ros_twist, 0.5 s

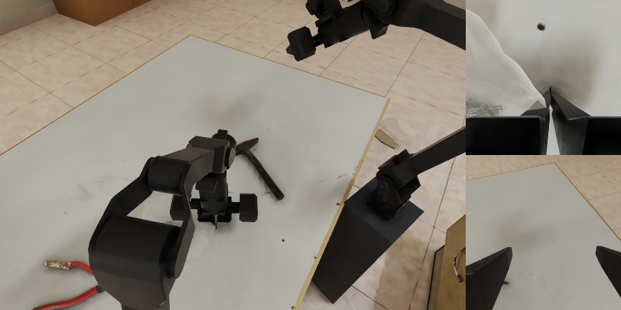R 356 -320 282, 77 -3 -64, -2 -100 2, 86. L 214 58 12, -2 1 -100, -63 -78 1, 0. Camera -69 223 625, 53 -40 -75, -61 -79 0

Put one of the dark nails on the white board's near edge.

right_twist: {linear: {x: 0.000, y: 0.000, z: 0.000}, angular: {x: 0.00, y: 0.00, z: 0.00}}
right_gripper: {position: 0.086}
left_twist: {linear: {x: 0.001, y: -0.002, z: 0.031}, angular: {x: 0.00, y: 0.01, z: 0.00}}
left_gripper: {position: 0.000}
